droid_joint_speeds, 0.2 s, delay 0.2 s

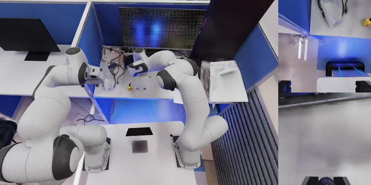R joints 25 49 2 -92 -3 140 74, 610 -1 41, -1 -1 -100, 0 -100 1, 17. L joints 1 -40 -1 -157 0 115 46, 319 314 327, -5 0 -100, 0 -100 0, 78. Camera -186 16 1115, 49 -1 -87, -3 -100 -1

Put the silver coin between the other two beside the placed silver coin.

[-0.04, -0.27, 0.00, -0.55, -0.01, 0.28, -0.03, 0.82, 0.00, 0.00, 0.00, 0.00, 0.00, 0.00, 0.00, 0.01]
